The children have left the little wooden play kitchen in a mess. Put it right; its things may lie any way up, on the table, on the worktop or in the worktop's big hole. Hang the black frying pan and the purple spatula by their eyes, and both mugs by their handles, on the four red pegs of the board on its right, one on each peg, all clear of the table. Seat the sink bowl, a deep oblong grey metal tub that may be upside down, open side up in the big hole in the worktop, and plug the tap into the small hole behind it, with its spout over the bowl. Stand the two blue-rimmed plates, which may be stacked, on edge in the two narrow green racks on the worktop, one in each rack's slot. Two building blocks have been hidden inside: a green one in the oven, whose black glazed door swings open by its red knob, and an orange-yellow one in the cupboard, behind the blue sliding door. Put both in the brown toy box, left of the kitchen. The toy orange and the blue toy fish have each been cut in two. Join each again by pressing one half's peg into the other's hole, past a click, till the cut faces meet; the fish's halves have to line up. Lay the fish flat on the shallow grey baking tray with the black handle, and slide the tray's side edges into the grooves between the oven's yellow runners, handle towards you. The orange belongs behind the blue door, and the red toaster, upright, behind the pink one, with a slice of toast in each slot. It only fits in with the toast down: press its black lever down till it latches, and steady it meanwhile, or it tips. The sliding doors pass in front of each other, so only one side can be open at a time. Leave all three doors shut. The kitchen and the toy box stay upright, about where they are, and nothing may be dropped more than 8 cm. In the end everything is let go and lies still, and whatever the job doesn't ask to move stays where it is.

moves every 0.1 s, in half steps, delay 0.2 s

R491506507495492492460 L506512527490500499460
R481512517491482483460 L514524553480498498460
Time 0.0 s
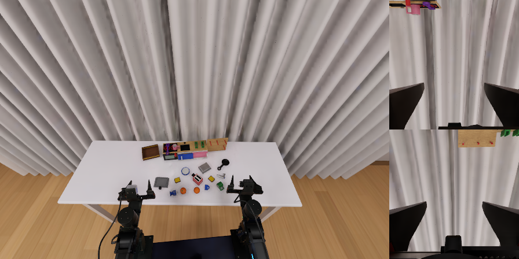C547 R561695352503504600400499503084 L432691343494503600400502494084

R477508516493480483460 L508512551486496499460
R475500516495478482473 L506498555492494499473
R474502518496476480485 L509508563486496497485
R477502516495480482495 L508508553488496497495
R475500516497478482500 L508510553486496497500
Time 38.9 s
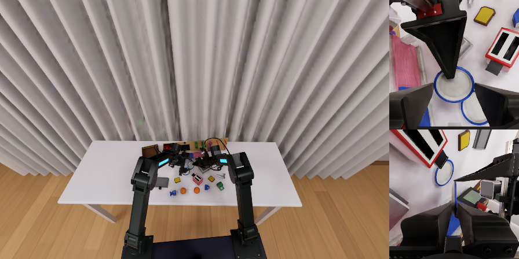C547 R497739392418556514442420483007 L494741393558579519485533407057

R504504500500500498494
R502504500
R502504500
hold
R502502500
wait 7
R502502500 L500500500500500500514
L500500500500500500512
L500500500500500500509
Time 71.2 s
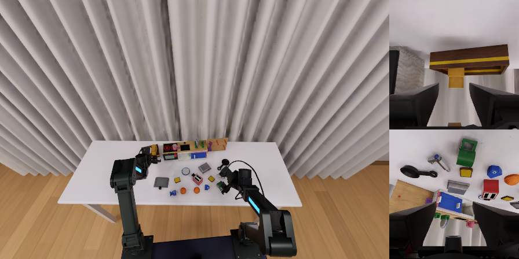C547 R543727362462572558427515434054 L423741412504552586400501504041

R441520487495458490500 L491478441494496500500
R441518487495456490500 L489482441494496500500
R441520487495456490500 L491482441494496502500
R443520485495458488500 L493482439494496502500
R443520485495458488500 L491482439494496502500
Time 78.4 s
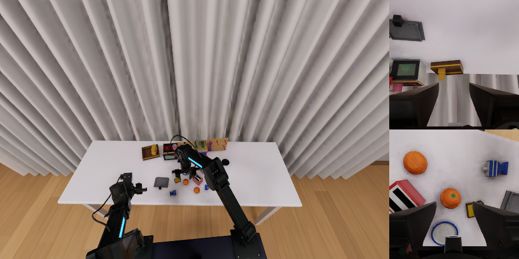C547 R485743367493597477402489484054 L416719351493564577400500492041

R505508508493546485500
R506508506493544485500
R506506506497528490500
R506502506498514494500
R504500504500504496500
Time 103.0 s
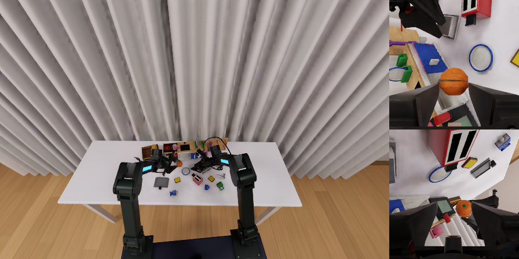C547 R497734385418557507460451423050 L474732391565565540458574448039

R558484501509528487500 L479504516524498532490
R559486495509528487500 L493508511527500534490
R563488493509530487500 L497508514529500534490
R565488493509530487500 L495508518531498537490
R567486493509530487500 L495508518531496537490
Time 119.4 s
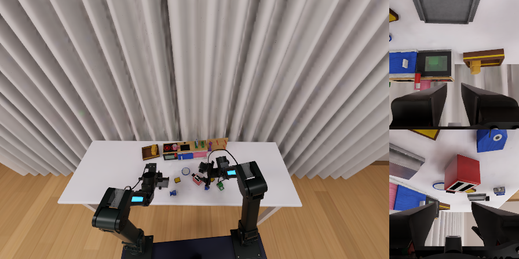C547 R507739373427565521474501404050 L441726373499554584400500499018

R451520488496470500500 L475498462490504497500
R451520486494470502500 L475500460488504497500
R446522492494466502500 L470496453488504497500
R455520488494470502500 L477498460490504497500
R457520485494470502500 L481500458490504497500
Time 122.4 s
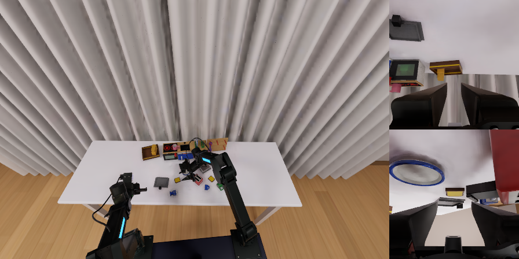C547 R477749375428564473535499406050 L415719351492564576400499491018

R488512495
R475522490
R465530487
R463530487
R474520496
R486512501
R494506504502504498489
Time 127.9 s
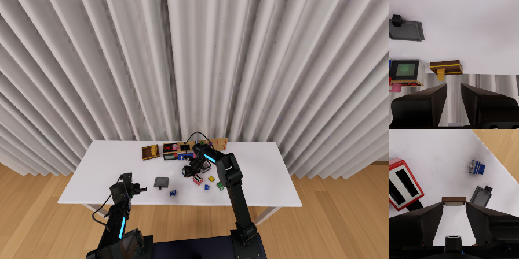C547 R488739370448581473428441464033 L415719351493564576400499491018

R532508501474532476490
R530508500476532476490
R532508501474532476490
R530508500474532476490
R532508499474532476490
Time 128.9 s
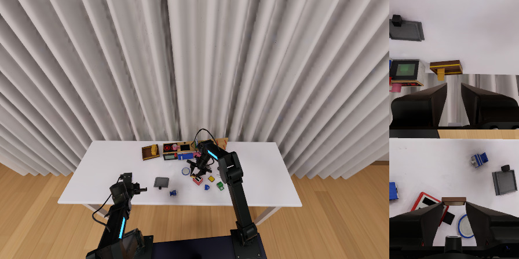C547 R498738370455581463411462526033 L415719351493564576400499491018

R526512496472532474490
R524510496472532474490
R524512496472532476490
R522514496472530476490
R520512496472530476490
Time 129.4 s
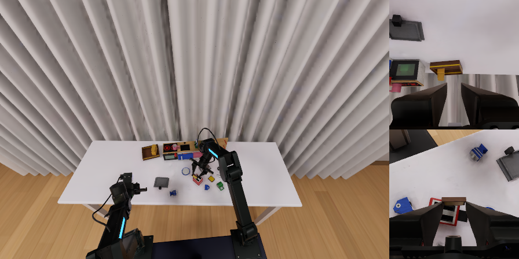C547 R501738370457579457417483553033 L415719351493564576400499491018

R514510495481520482490
R512506495491510489490
R510506497496502494490
R508506497496500494490
R508506497498500494490
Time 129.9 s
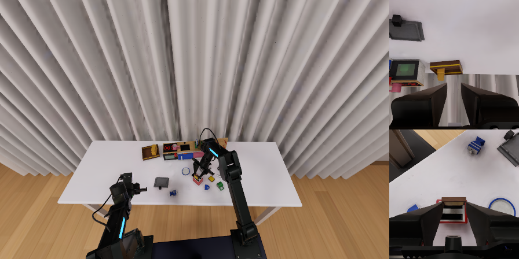C547 R503739370457577453425498566033 L415719351493564576400499491018

R510508495498500494490
R510508497
R506502502
hold
hold
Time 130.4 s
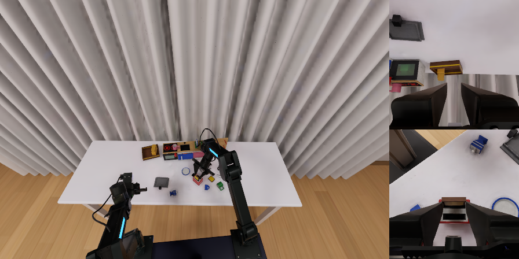C547 R504740369458578453425500566033 L415719351493564576400499491018

hold
hold
R500508498
R500514500498502500490
R498516500
R498514502
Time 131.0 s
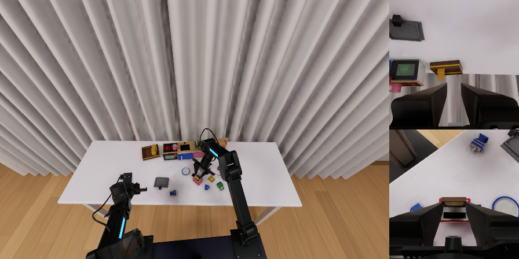C547 R504740369459578453425501566033 L415719351493564576400499491018

R496514502
R496516502
R498510502
R498506502
hold
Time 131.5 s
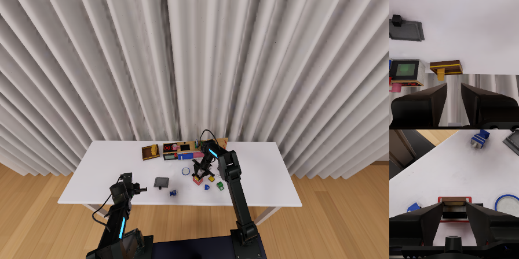C547 R504744369459578452425501567033 L415719351493564576400499491018

hold
R498502500500500502514
R498502500500500502514
R498500502500500502511
hold
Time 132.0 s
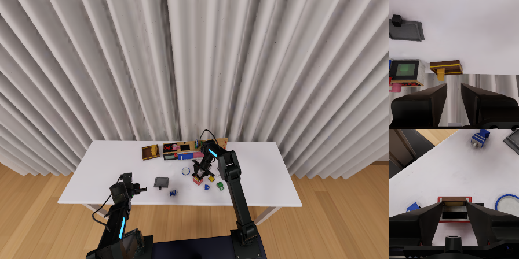C547 R504744369459578452425501567039 L415719351493564576400499491018

hold
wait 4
R507488507
R515476515
R519466518
R521466514
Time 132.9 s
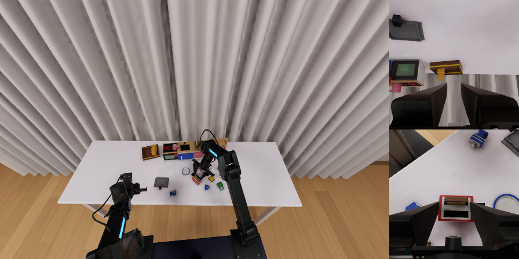C547 R504743371458577453425500567045 L415719351493564576400499491018

R522474506498516498500
R522482500498532498500
R520484504500542500500
R519486508502544504500
R518490503500544504500
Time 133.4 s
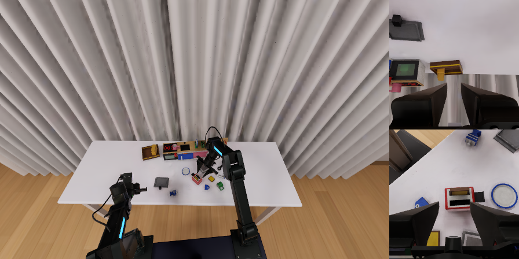C547 R509738373453577458434501575045 L415719351493564576400499491018

R520492502500546504500
R520494502502546502500
R522494502502546502500
R524496500502544502500
R526498498502544504500
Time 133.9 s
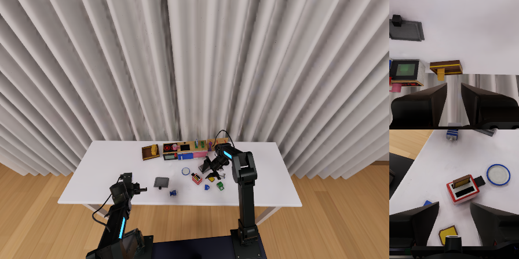C547 R515737371440577476464500593045 L415719351493564576400499491018

R526500496502546504500
R526500496502546504500
R526500496504546504500
R528500496504544502500
R531502494502544502500
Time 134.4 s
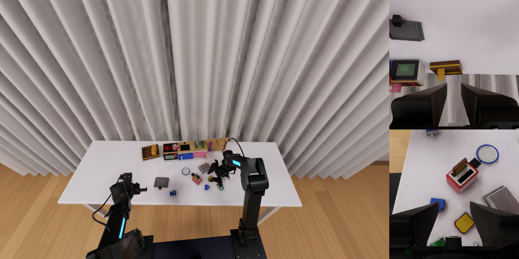C547 R521738369435576496495500600045 L415719351493564576400499491018

R533504495502546502500
R535506493502546502500
R535504495504546502500
R535502495504546502500
R535502495504546502500
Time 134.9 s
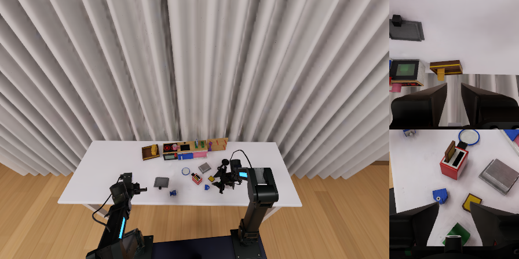C547 R529740364437575521532500595046 L415719351493564576400499491018

R537502495504546502500
R535502495502546502500
R524498502502530500500
R520498504504526500500
R522498500504528500500
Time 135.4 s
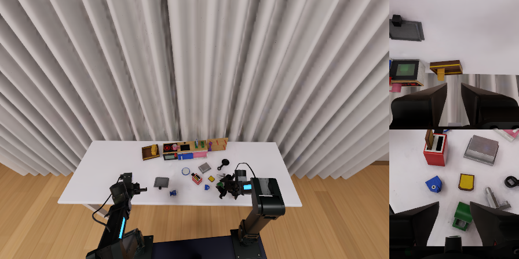C547 R537742360447574541562501579046 L415719351493564576400499491018

R522500496502528502500
R516496501504520502500
R514496503504518500500
R514496501502518500500
R516496499502520500500
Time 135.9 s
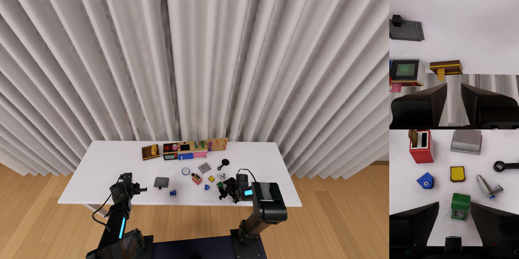C547 R541743359454573550574501567046 L415719351493564576400499491018

R514496497502522502500
R512496501504518502500
R506494502504510500500
R502494504
R500494504
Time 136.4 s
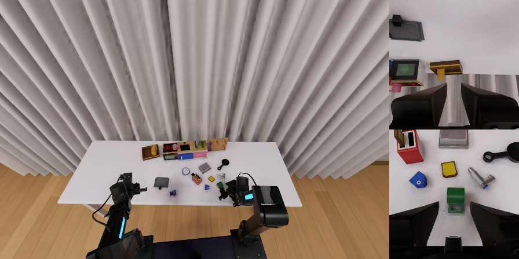C547 R544743358461573556583501556046 L415719351493564576400499491018

R500496502
R500496502
R500496502
hold
hold
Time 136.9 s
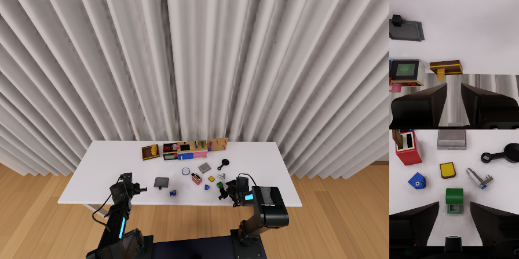C547 R544743358462573557584500555046 L415719351493564576400499491018

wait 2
R493512511
R486526521
R484530529
R483528533
R488518525
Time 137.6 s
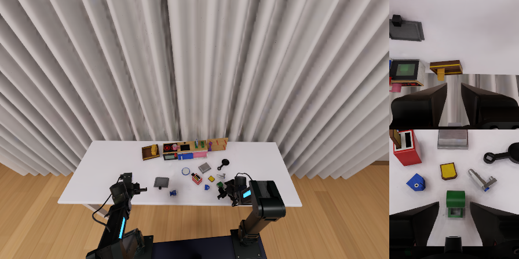C547 R542746360462573556583501556046 L415719351493564576400499491018

R493510515
R498504506500500500492
R500502502500500500492
R500502500500500500476
R500502498498500500480
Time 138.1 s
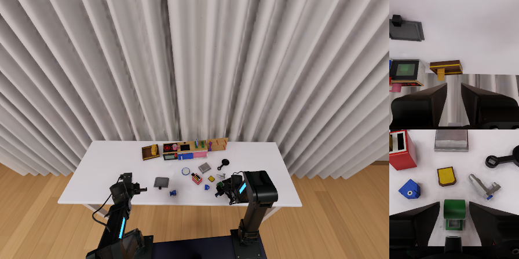C547 R540749365462572557583500555041 L415719351493564576400499491018

R500500498498500500488
R500502498498500500488
R500484498500500500488
R500466500
R500456498
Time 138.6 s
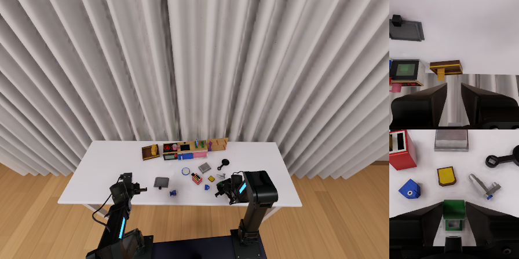C547 R540749365462573557583500555032 L415719351493564576400499491018

R500458496
R500476494
R498494496
R500504496
hold
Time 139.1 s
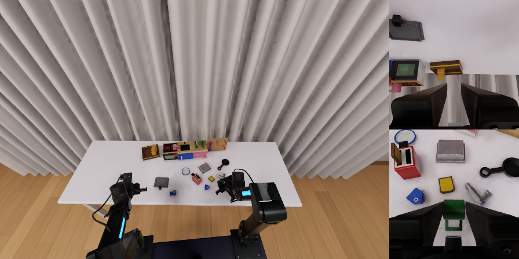C547 R540740365462572558583499555032 L415719351493564576400499491018

hold
hold
R503500510505492488490
R506500521508484477490
R508502527513478467490
R508504525513474465490
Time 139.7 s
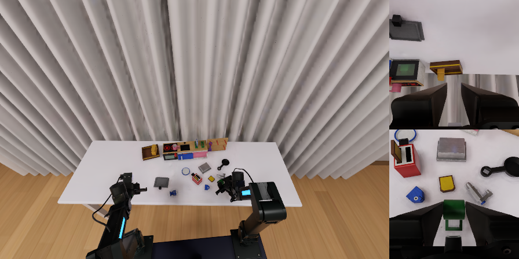C547 R540741366463573557582496557032 L415719351493564576400499491018

R508506523511474465490
R508504525511474465490
R510506525513474465490
R510506525513474463490
R510504527513474463490
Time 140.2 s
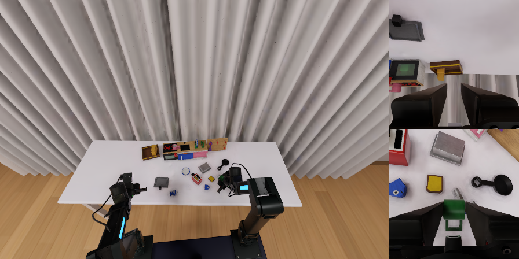C547 R542741372472576558566472570032 L415719351493564576400499491018

R510500529515474463490
R510502527513476463490
R510502529515476463490
R510500531515474463490
R512500531515474463490
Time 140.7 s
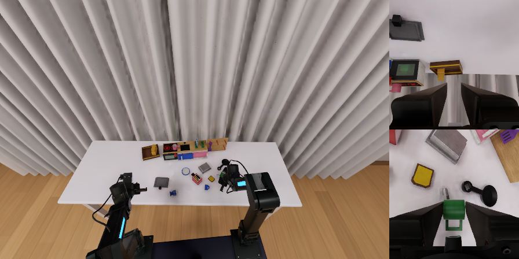C547 R544742378481577560542451576032 L415719351493564576400499491018

R512500531515474463490
R512500531515474463490
R510500531515474463490
R510498531515476463490
R510498531515476461490
